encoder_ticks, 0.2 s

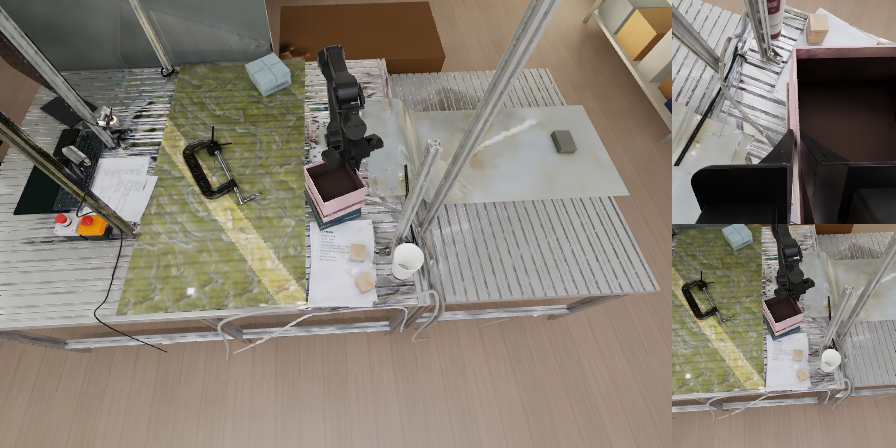R joints 11 64 68 -68 -4 -13, -61 243 233, -16 42 -89, 91 42 4, 2. Camera 2 865 1084, 0 -45 -89, -100 0 0
2174,2773,2823,1277,1998,1897,2

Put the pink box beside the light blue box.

2173,2780,2841,1263,1997,1896,1
